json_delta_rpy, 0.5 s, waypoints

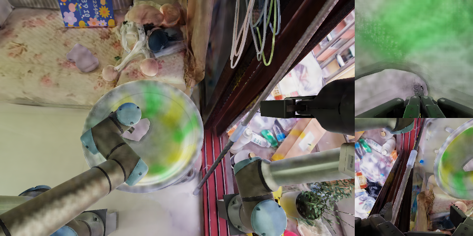R 257 -257 866, 46 -1 -89, 1 100 -1, 88. L 440 191 387, 27 32 -91, 57 71 42, 0. Camera 117 -9 1174, 39 -9 -92, -10 -99 5

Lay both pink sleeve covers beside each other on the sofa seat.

{"left": {"position": {"x": -13.9, "y": -19.8, "z": 4.7}, "rotation": {"roll": 0.2, "pitch": 0.0, "yaw": 0.0}, "grip": 0.18}}
